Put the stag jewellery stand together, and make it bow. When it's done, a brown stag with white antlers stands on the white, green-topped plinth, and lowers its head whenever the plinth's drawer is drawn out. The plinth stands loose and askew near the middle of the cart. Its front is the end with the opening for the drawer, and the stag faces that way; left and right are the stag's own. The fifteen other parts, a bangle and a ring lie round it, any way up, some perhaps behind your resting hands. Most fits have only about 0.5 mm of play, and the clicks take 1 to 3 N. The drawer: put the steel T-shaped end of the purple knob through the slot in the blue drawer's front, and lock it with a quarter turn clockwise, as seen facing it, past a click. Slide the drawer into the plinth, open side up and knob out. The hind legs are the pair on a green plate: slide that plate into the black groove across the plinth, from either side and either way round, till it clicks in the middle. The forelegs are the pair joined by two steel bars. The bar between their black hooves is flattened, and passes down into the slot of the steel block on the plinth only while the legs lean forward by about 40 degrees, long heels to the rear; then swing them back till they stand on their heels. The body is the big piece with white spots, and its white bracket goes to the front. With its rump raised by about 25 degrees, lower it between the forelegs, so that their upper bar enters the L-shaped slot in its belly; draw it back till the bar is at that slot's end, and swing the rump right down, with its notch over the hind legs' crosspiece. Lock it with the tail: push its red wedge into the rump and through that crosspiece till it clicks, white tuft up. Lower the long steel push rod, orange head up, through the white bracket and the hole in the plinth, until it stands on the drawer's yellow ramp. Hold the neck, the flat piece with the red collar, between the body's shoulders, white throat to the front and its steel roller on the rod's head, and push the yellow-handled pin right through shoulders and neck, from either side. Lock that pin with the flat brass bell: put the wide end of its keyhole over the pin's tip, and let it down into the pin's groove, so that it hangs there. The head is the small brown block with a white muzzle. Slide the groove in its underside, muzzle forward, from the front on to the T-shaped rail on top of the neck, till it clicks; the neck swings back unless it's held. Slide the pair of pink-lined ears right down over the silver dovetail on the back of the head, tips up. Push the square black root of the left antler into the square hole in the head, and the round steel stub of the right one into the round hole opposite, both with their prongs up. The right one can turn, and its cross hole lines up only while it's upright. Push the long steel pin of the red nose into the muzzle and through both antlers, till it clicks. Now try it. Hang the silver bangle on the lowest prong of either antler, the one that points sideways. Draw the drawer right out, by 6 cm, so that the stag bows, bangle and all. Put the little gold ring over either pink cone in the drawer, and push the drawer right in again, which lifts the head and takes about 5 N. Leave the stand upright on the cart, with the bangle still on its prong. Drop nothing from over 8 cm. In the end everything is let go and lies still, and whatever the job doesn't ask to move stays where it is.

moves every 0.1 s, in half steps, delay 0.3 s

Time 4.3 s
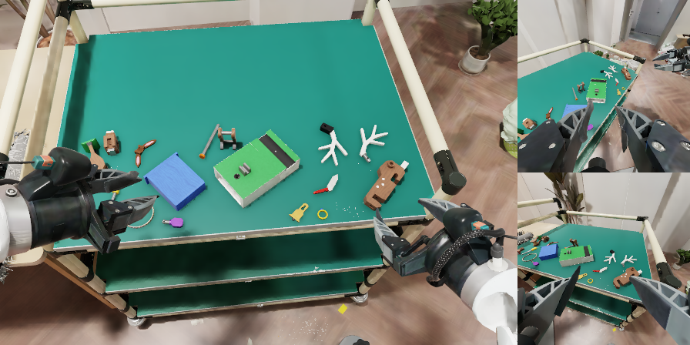C560 R552642317468550580593500537086e584640192 L461626317562559551566495425036e387603214

L536548542502502502500
L536550542
L536550542
L536552540500502500500
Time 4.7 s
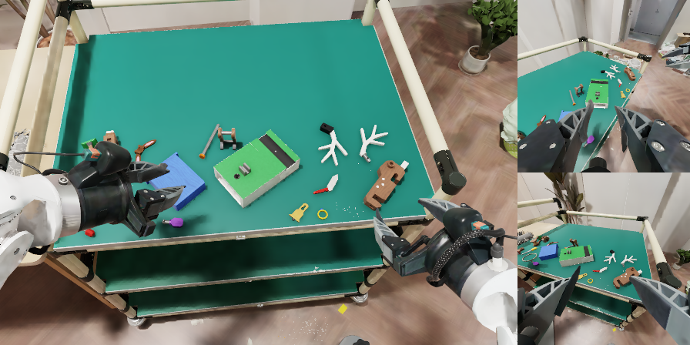C560 R552642317468550580593500537086e584640192 L468635326562559551566496425035e392609223

L536552540502504502500
L534554540
L534552540
L534554538500502500500
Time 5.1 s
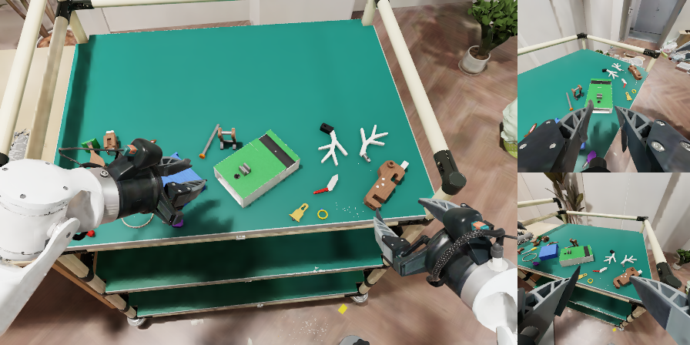C560 R552642317468550580593500537086e584640192 L475645334562559551565498424035e399614230

L532550534
L521534521
L517526519502502502500
L515526519
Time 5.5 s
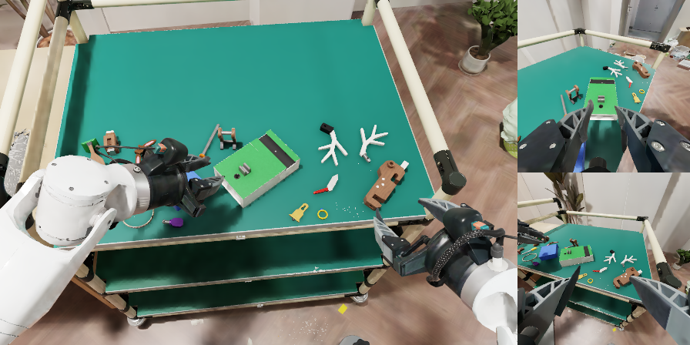C560 R552642317468550580593500537086e584640192 L481656342563559551564499423035e406618237

L517528515
L513522513
L511516511
L509514511
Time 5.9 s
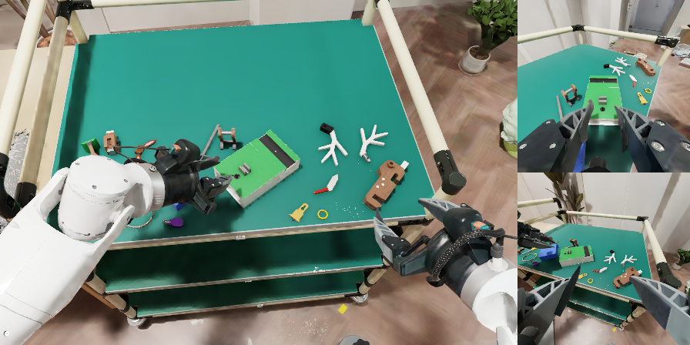C560 R552642317468550580593500537086e584640192 L484662346563559551563500423035e411619240

L510512509
L510512507
L510512507
L510512507
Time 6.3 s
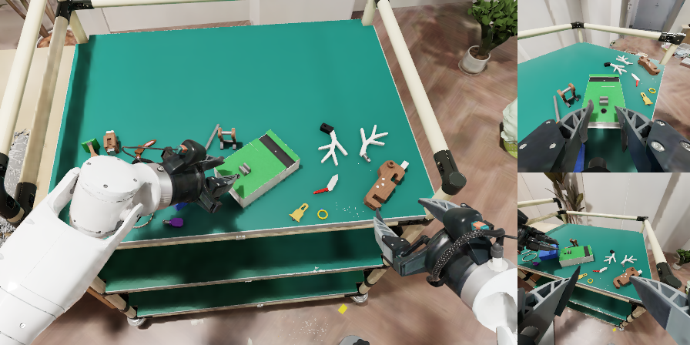C560 R552642317468550580593500537086e584640192 L485665348563559551563500423035e413620242

L508506504
L504502502
hold
hold
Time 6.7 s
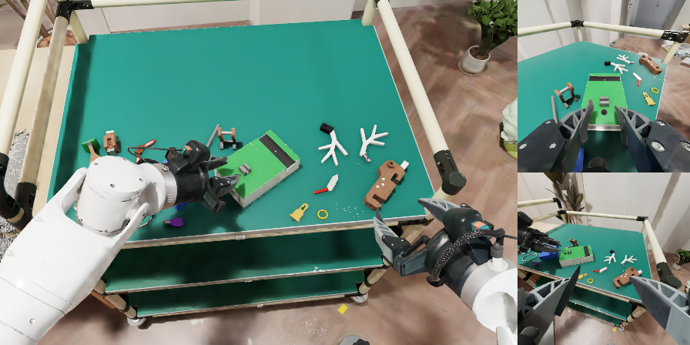C560 R552642317468550580593500537086e584640192 L487667349563559551563500423035e415621244

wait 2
L514512509
L521520515
L519518511
L515514511502502502500
L513514511
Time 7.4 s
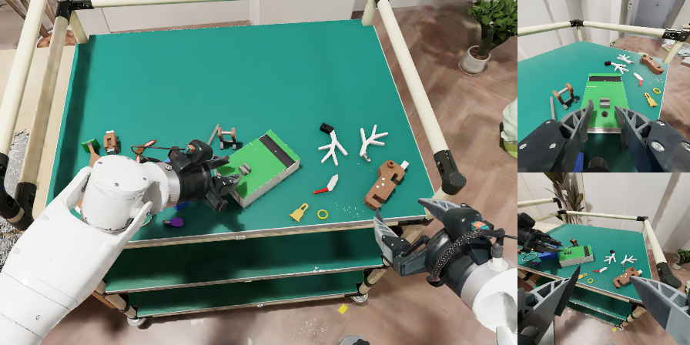C560 R552642317468550580593500537086e584640192 L488669351563559551563500422035e417621245

L514512509
L510510509
L510508507
L510510507
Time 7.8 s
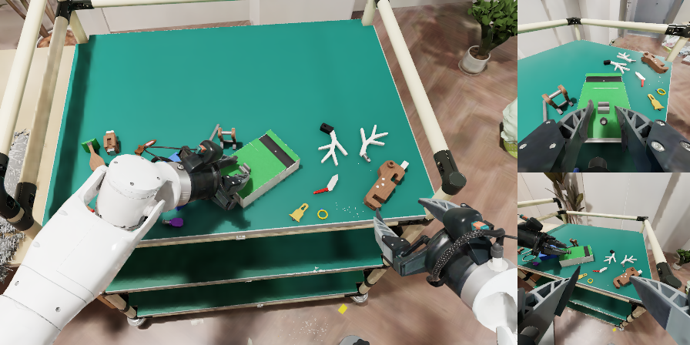C560 R552642317468550580593500537086e584640192 L491672353563559551562501422035e421621247

L510510509
L508508506
L504502502500500500464
L502500500500500500464
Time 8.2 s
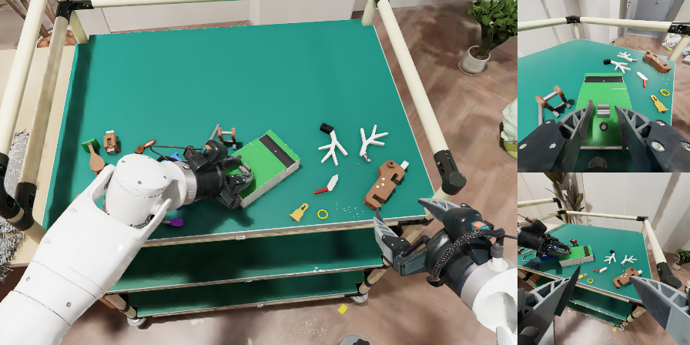C560 R552642317468550580593500537086e584640192 L493674354563559551562501422035e423621249

L502500500500500500479
L502500500500500500480
L502500500500500500480
L502500500500500500480
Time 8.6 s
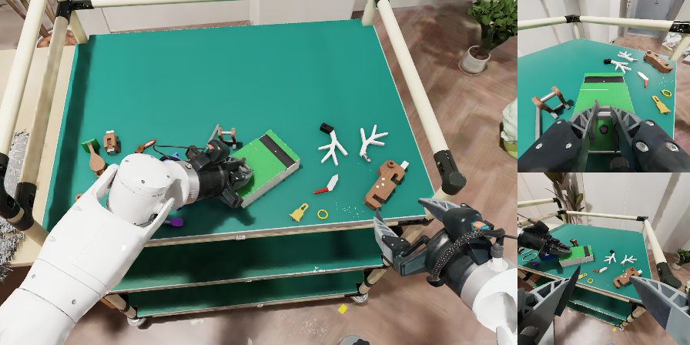C560 R552642317468550580593500537086e584640192 L494674355563559551562501422020e424622249

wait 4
L500500492500486500490
L501500484500474498490
L503500476500470498490
L501500476498468498490
L503500476498468498490
L507500478500470498490
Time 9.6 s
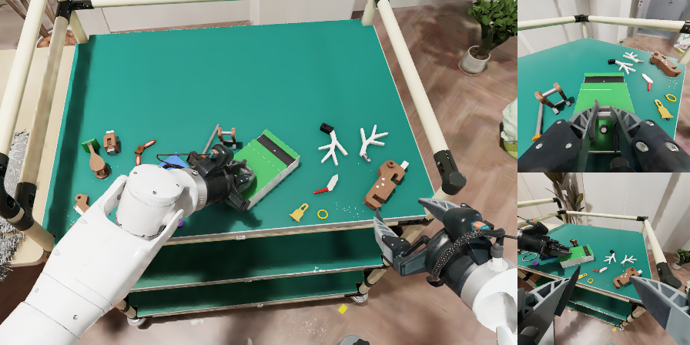C560 R552642317468550580593500537086e584640192 L494674353555559559572502431020e424625245

L509500478500470498490
L507500478500468498490
L507500480500468498490
L507500480500468498490
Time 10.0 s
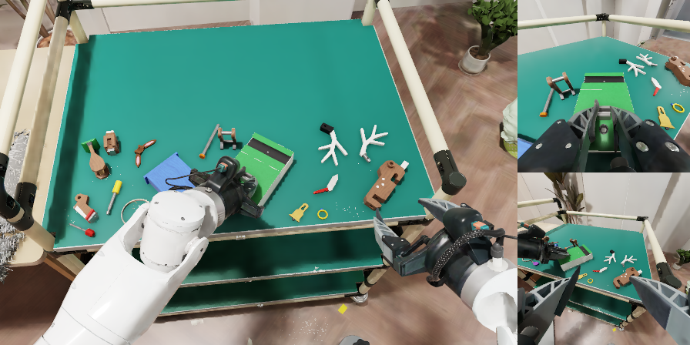C560 R552642317468550580593500537086e584640192 L495674350540559570586502449020e428633237

L509500480500468496490
L509500482500468496490
L509500484498470498490
L509500484498470498490
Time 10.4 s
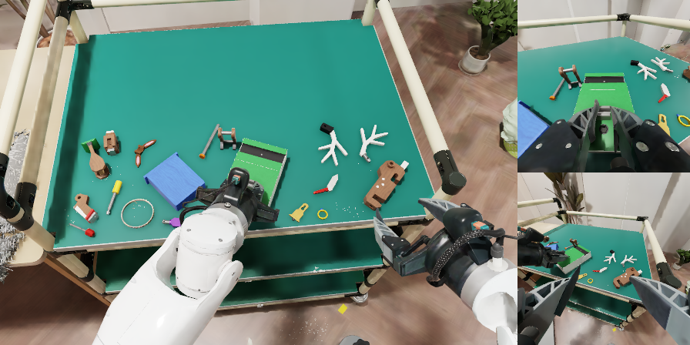C560 R552642317468550580593500537086e584640192 L496674346522559578596502471020e437640231

L504500492500482498490
L502500494500480498490
L501500490500470500490
L507500488500468500490
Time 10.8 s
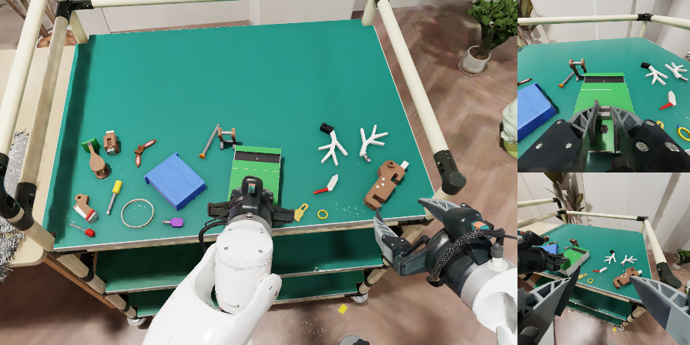C560 R552642317468550580593500537086e584640192 L497674343506559581600501491020e449644227

L507500488500468498490
L502500494500480498514
L500500498500494500514
L496500502500500500512
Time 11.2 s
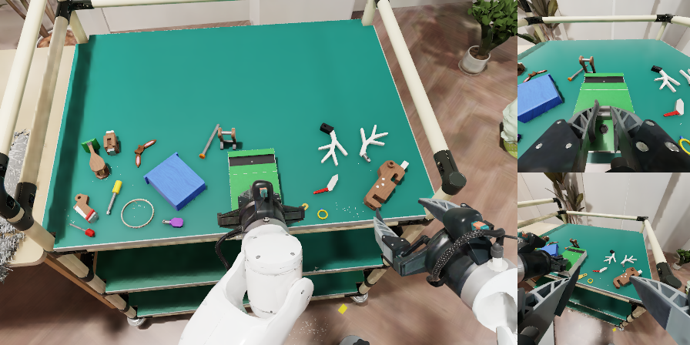C560 R552642317468550580593500537086e584640192 L498674341490559580599501512020e459644225

L494502502
L496502502
L494502502
L496502500
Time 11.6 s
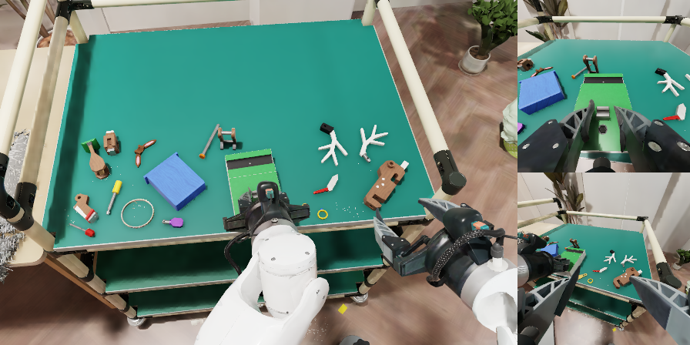C560 R552642317468550580593500537086e584640192 L499674341486559580599501517033e463644225

hold
hold
hold
hold
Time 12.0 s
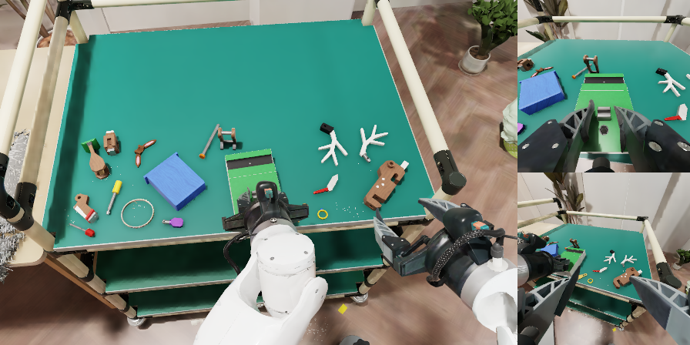C560 R552642317468550580593500537086e584640192 L499674341486559580599501517033e463644225

L503484480500500498507
L506468458502500498507
L486464465507498484500
L465468482509498472500
L434482500505488480515
L425496510499482488515
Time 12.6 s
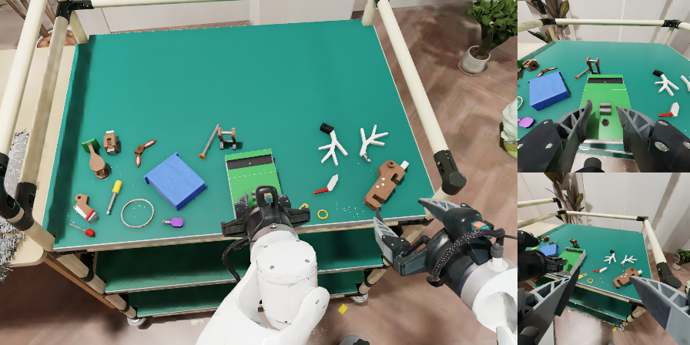C560 R552642317468550580593500537086e584640192 L499670336488558581599497517039e462645222

L433502512495482490508
L431506516490476495515
L435508519488472499514
L461504516492480498508
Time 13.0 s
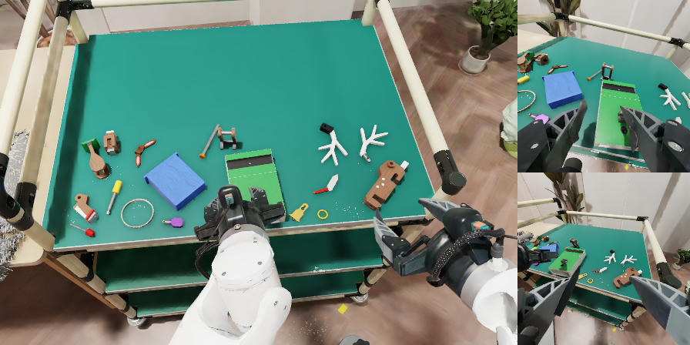C560 R552642317468550580593500537086e584640192 L487667336489558581596484525054e458647217

L469508514492480500518
L467510514490478503517
L475506515492482504509
L479506511492482504500
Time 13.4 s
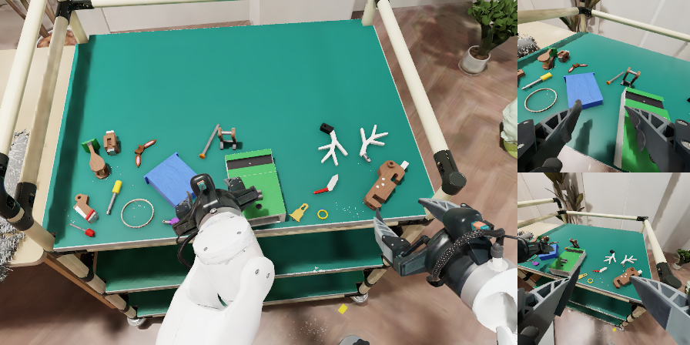C560 R552642317468550580593500537086e584640192 L475669339476563574590485541071e462645221

L481508509490482503500
L487506509492484504500
L489504509494486504500
L492504508494486504500
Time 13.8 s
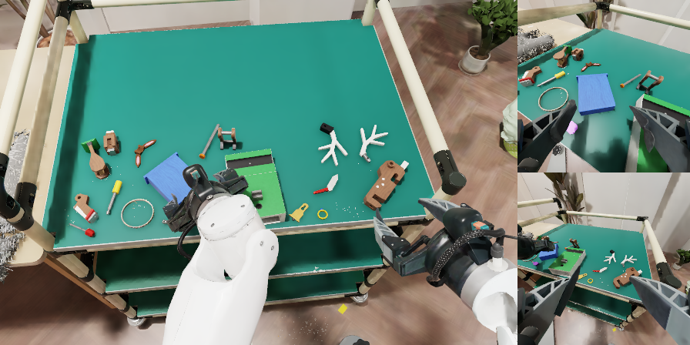C560 R552642317468550580593500537086e584640192 L469671341465567565583491554084e466642227

L492504508494484504500
L494506508492484504500
L496506506492486504500
L500502504496492504500
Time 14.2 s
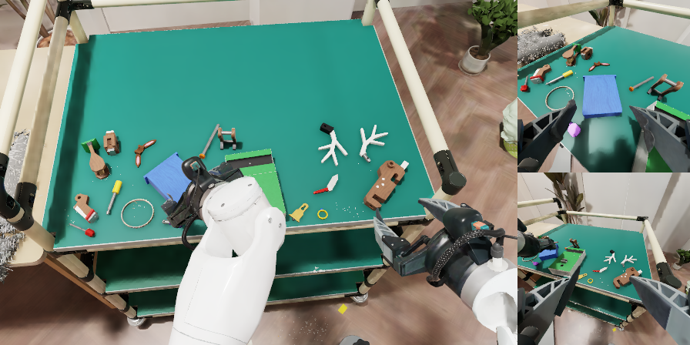C560 R552642317468550580593500537086e584640192 L466672343456570557577496564084e470639233

hold
hold
hold
hold
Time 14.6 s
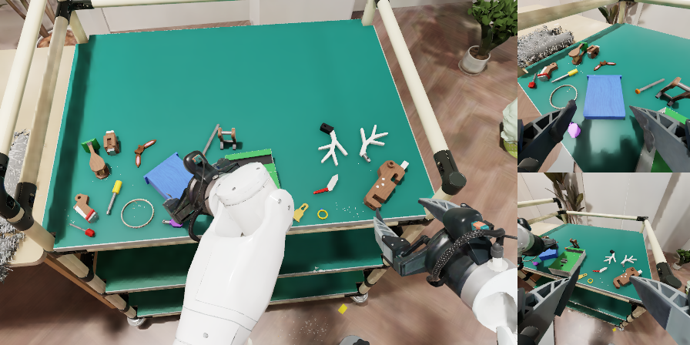C560 R552642317468550580593500537086e584640192 L465674344451571551572500570084e472635238

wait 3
L487508513
L477514525
L475514523
L479514517
L483514515
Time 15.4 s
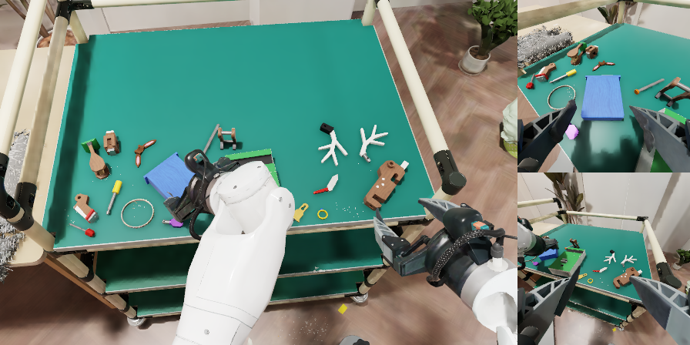C560 R552642317468550580593500537086e584640192 L465674345450571551572500570084e472634239

L481512513
L485508511
L490506505
L492508506
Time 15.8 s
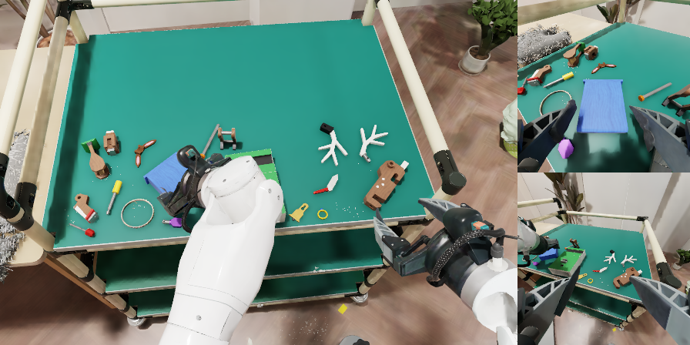C560 R552642317468550580593500537086e584640192 L461677349450570551572500570084e470633242

L492510508e482500505
L490512507e482500507
L488508507
L494506504502502500460
